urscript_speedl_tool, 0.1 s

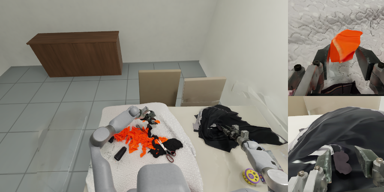R 679 1099 672, -14 47 87, 99 -1 16, 40. L 90 1091 722, 65 74 19, 27 1 -96, 38. Camera 1202, -1 72 69, 100 2 0

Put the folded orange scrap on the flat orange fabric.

speedl(in_tool([-0.009, -0.135, -0.006, 0.01, -0.08, 0.01]), a=5) # right
rq_move(135) # right
speedl(in_tool([-0.080, 0.016, -0.075, 0.03, -0.09, 0.00]), a=5) # left
rq_move(255) # left
